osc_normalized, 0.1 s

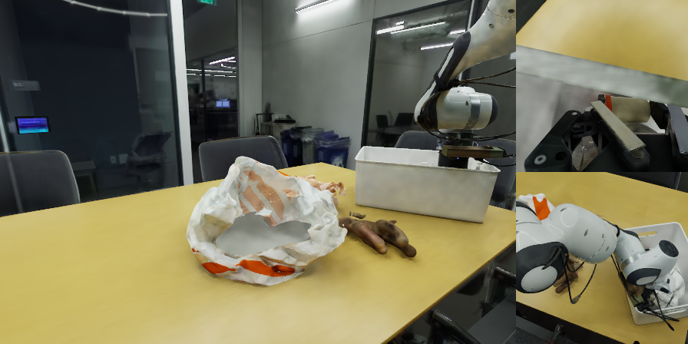R 453 -322 35, -15 14 -98, 65 76 1, 53. Camera 18 554 351, 86 -44 -26, -46 -89 0

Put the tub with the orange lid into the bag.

[0.000, 0.000, 0.000, 0.006, 0.000, -0.001, 0.70]
